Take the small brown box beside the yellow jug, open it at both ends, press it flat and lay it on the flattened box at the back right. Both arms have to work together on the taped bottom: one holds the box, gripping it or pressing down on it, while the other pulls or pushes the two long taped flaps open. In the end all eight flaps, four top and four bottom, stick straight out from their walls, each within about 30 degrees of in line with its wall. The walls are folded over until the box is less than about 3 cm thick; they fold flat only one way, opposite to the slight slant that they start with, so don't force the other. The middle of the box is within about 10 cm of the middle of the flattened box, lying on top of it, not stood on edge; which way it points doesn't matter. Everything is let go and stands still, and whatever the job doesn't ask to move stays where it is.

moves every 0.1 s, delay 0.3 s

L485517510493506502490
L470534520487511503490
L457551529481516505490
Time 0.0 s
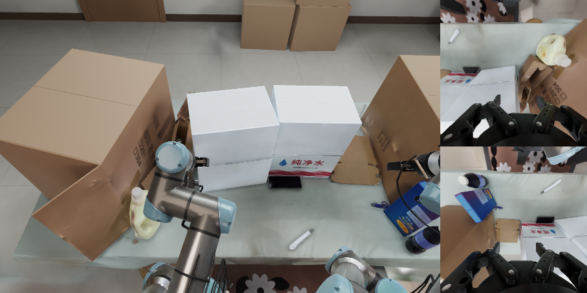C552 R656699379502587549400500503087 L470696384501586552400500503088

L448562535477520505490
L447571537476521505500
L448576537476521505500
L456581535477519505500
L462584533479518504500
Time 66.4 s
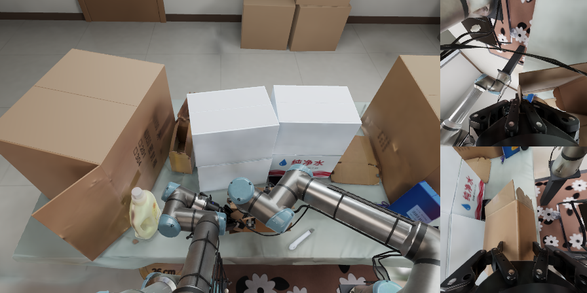C552 R530746358522596516496517402071 L520752347587543476504543590003

R500502496487500500482
R499501497490500500486
R500501498494500500489 L499500500500500500514
R500501500496500500492 L499500500500500500512
L485500501500500500512
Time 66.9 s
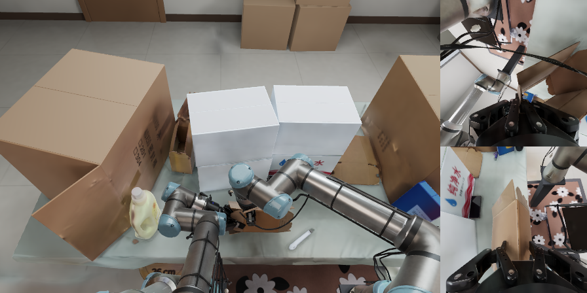C552 R530746356521598500496501400055 L520752347587543476504543590003

L471500501500500500512
L458500502
L450500501
L445494501
L443489501
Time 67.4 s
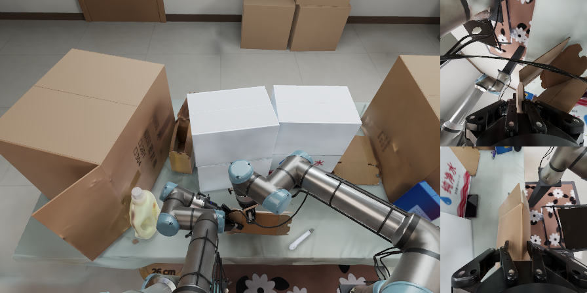C552 R530746356521598496496497400047 L516752348587543476504543590015

L441479501
L441472500
R499492500501500500483 L455476500500500500540
R500484500501500500484 L469482499500500500540
R500477499501500500468 L483489499500500500540
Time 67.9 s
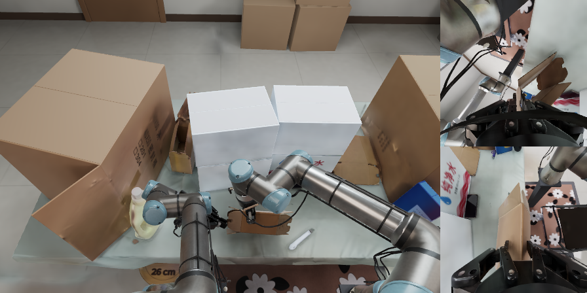C552 R530746356521598496496497400047 L498748349587543476504543590015

R500473499500500500468 L491495499500500500540
R500475498500500500460 L496498500500500500532
R500480498500500500468 L498499500500500500518
R500486499500500500474 L499500500500500500506
R500492498500500500479 L500500500500500500506
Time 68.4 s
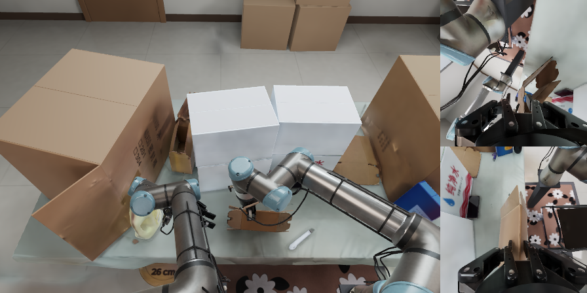C552 R530740356521598497496498400023 L492745349587543476504543590055

R500496498500500500483
R500497498500500500487
R500498498500500500489
R500498498499500500489
R500499498499500500490
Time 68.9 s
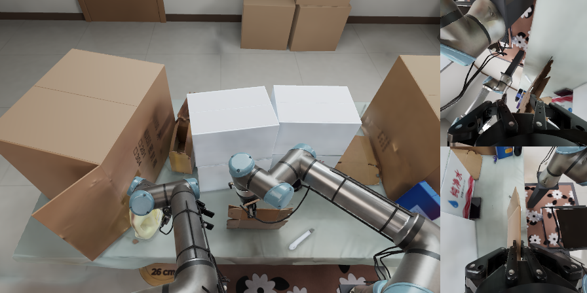C552 R530738356521598497496498400010 L492745349587543476504543590061

R500499498
R500500498
hold
hold
hold
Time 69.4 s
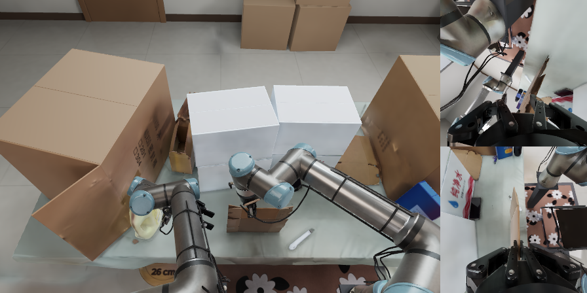C552 R530737356521598497495498400007 L492745349587543476504543590061

R507483503
R514465509
R532455518
R548449526
R570459533502500500494
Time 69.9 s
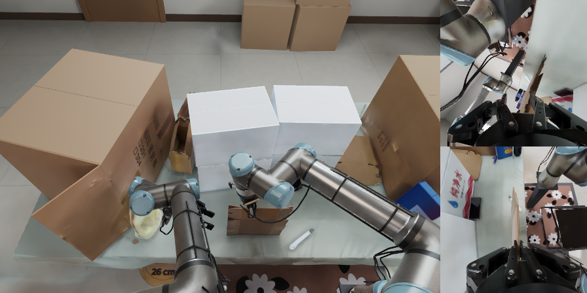C552 R530736356521598496495497400006 L492745349587543476504543590061

R586470538
R598480542
R606488543502500499494
R609491544
R611492544502499499494
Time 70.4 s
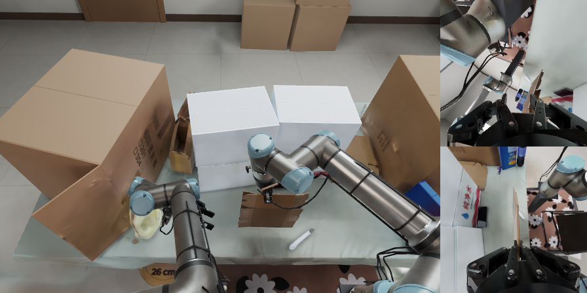C552 R549723366521598497495498400006 L492745349587543476504543590061

R611493544
R612493544502499500494
R612494544
R612494544502500500494
R613495542503500500494
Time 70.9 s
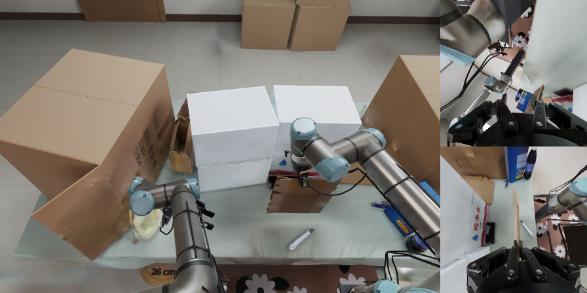C552 R582721380522598499496500400006 L492745349587543476504543590061

R613496540503500499494
R611499535504500499494
R609501531504500499494
R607504526505500499494
R605506522505500500494
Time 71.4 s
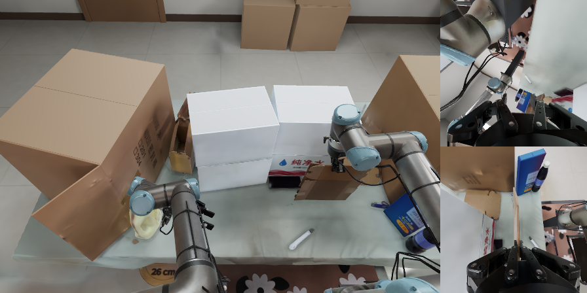C552 R616719393522598502496503400006 L492745349587543476504543590061

R604508518506499500494
R603509516506499500494
R591509512506500500494
R580507508506500500494
R555505504505500500494
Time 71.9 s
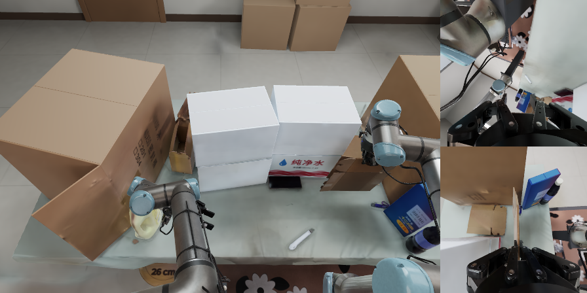C552 R651721400522597508497509400006 L492745349587543476504543590061

R535503502503500500494
R519501500
R509500500
R504500500
hold
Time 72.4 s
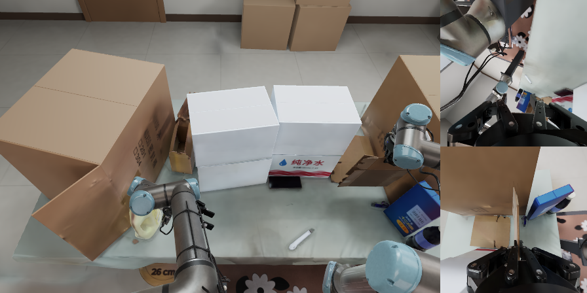C552 R667723402522597512497513401006 L492745349587543476504543590061

hold
hold
hold
hold
R499501502507500500494
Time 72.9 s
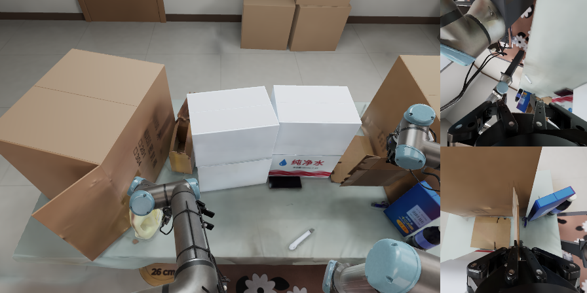C552 R668723402522597512497513401006 L492745349587543476504543590061

R499501504514500500494
R499502507520499500494
R500503509524499499494
R500506514525499499494
R500509519526499499494
R500513525526500499494
R500516531526500500494
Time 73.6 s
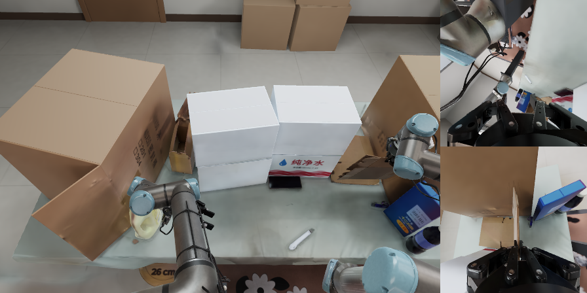C552 R668724404522593529497530405006 L492745349587543476504543590061

R500522535526500500494
R501527538525500500494
R501537540525500500494
R501544540525500500494
R500551540524500500494
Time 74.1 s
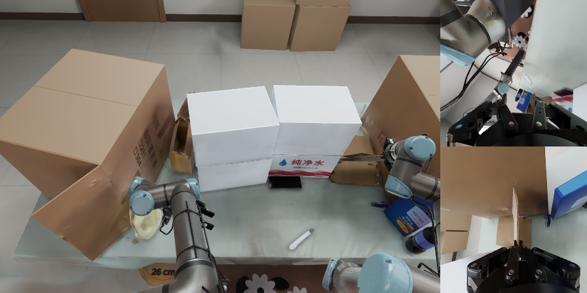C552 R668729413523582553498555416006 L492745349587543476504543590061

R500556539524500500494
R499549531518500500494
R499541523513500500494
R499532516508500500494
R498527513505500500494
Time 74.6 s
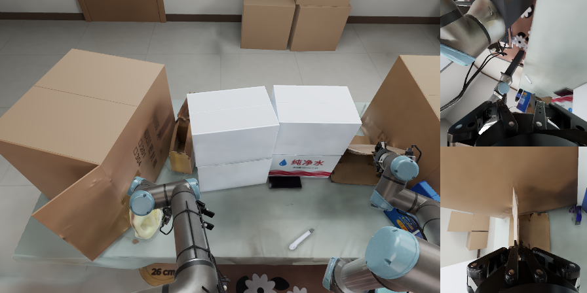C552 R669744426524564573498575434006 L492745349587543476504543590061

R499519509503500500494
R499513506
R499508508501500500514
R499505511500500500512
R499511510500500500529
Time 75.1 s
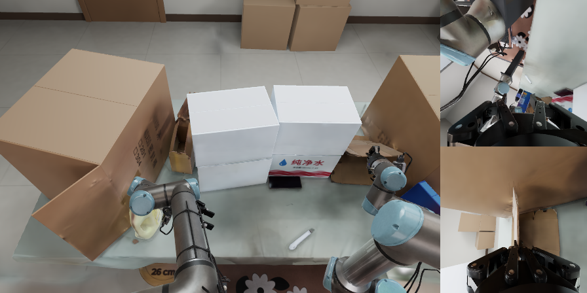C552 R669751429524560576498579439006 L492745349587543476504543590061

R500516509500500500529
R500530504500500500540
R501542499500500500539
R500552494500500500533
R500558490500500500523
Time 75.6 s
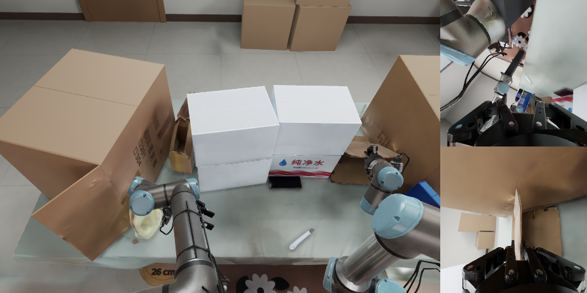C552 R669754432524560577499579439024 L492745349587543476504543590061

R500560488500500500517
R500561487500500500506
R500559489
R500557490
R500553492
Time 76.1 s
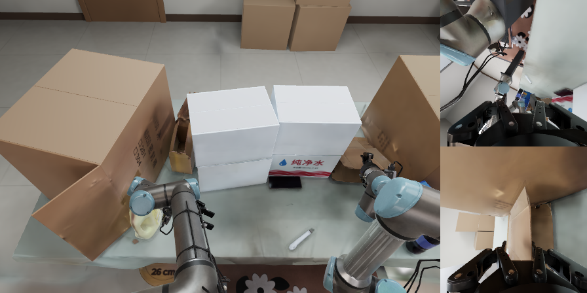C552 R669770430524559577499579439058 L492745349587543476504543590061

R500549493
R500543494
R500538495
R500527496
R500518497
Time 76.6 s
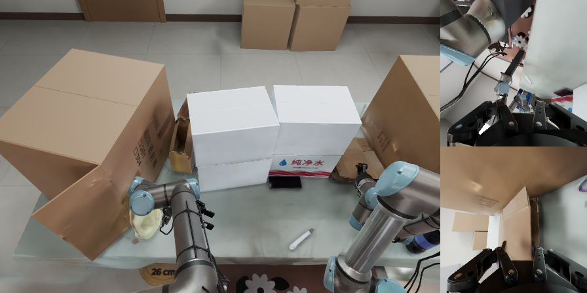C552 R669787427524559577499579439058 L492745349587543476504543590061

R500511498
R500506499
R500504500
R500502500
hold
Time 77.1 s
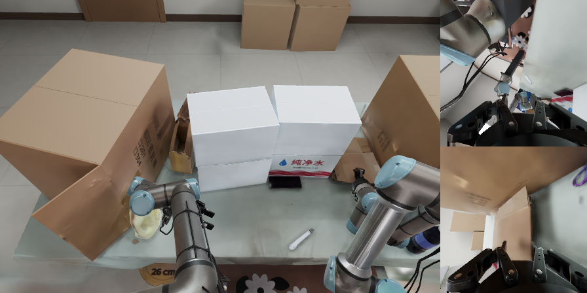C552 R669792426524559577499579439058 L492745349587543476504543590061

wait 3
R500502494
R500505488
R500508481
R499510476
R498509471
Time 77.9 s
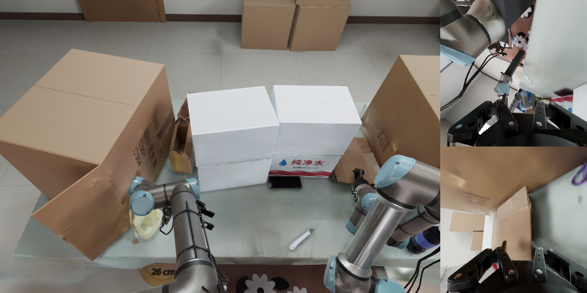C552 R669793425524560577499579439058 L492745349587543476504543590061

R497506467
R492493466
R488480466
R481460470
R475442475
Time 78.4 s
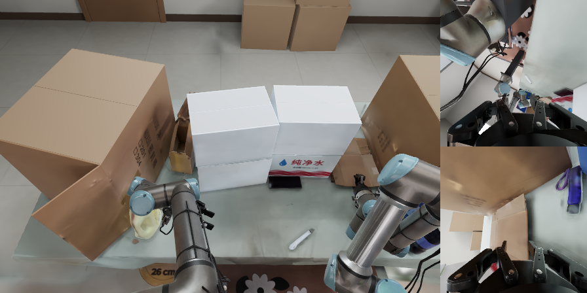C552 R668795418524560577499579439058 L492745349587543476504543590061

R471431478
R467424480
R466421481500500500529
R465419481500500500529
R473438485500500500529
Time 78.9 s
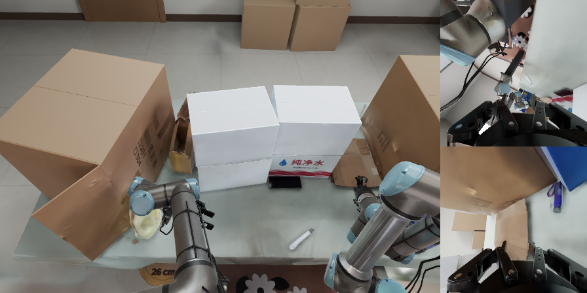C552 R661778410524560577499579439058 L492745349587543476504543590061

R481458489500500500529
R489475493500500500522
R494488496500500500506
R497494498
R498497499
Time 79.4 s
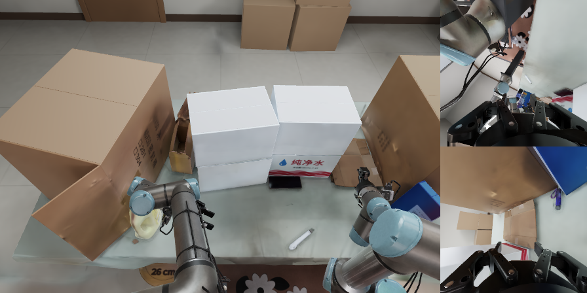C552 R654761406524560576499579439087 L492745349587543476504543590061

hold
hold
hold
hold
hold
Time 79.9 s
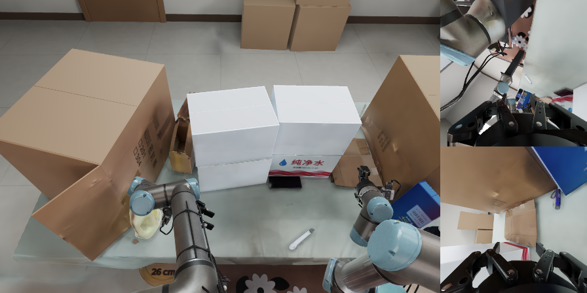C552 R653760405524560576499579439087 L492745349587543476504543590061

hold
hold
hold
hold
hold
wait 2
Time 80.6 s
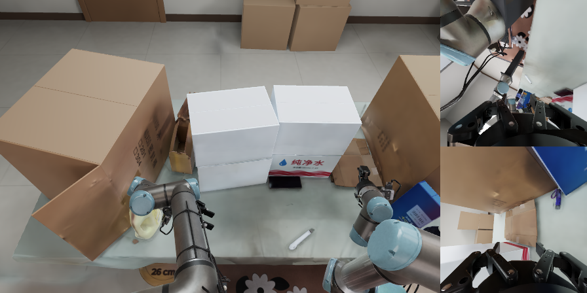C552 R653760405524560577499579439087 L492745349587543476504543590061

hold
hold
hold
hold
hold
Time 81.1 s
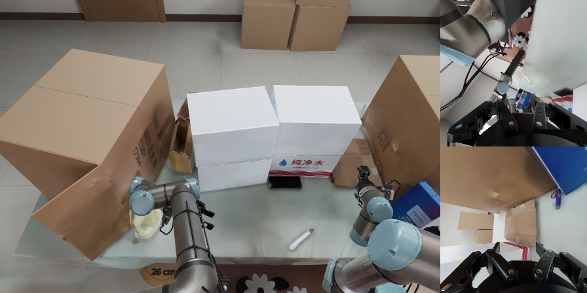C552 R653760405524560577499579439087 L492745349587543476504543590061

done
